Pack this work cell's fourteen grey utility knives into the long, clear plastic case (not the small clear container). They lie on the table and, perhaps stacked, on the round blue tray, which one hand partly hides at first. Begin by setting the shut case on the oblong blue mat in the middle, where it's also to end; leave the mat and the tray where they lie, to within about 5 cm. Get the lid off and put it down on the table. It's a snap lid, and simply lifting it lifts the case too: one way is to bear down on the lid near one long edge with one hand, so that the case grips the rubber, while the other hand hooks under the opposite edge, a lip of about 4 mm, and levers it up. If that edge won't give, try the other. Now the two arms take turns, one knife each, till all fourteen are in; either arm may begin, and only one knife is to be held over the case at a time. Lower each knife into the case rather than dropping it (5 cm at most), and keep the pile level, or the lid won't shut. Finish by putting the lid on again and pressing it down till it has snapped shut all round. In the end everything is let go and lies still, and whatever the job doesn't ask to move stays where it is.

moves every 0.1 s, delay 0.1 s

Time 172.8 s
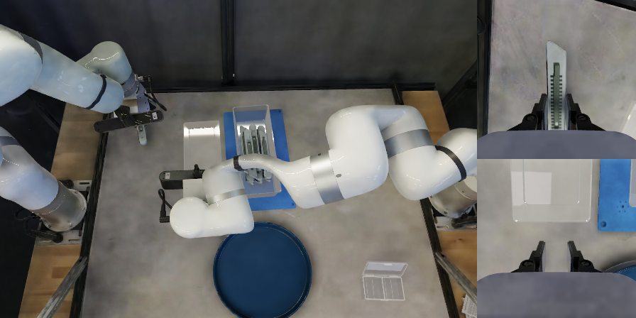C564 R475737313498596527400501491026e577651320 L421736393500600500597500525022e378601329

R497502489e499507496
hold
hold
hold
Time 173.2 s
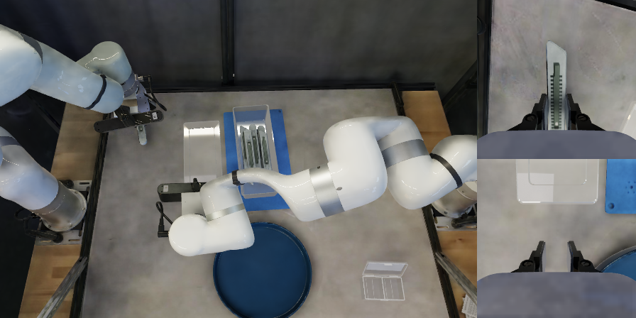C564 R474737310497596527400500491026e576655317 L421736393500600500597500525022e378601329

hold
L504499502e502500502
L514496506e506501506
L529492511501502501490e512501510
L545488513501503501490e518503514
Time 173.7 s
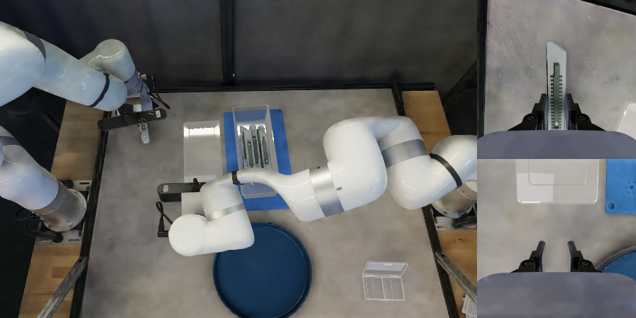C564 R474737310498596527400500491026e576655317 L426735395499600501597501525022e381601332

L561486512501504500490e524504517
L573484509501505500490e529506518
L582483502501505500490e533509516
L589482494501505499490e537511513
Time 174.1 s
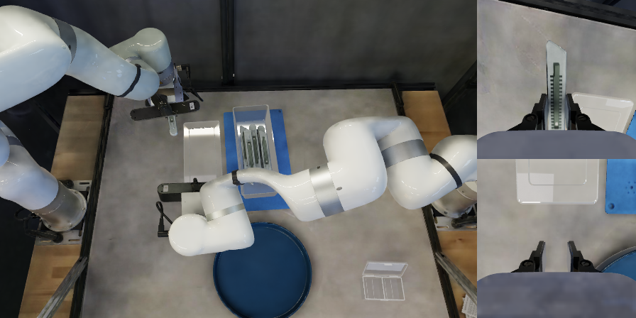C564 R474737310498596527400500491026e576655317 L449729398498600501598502521022e390603337

L591483485501505499490e538513511
L590485475501505499490e538515508
L586486465500506499490e538516504
L577488460499505499490e535517500
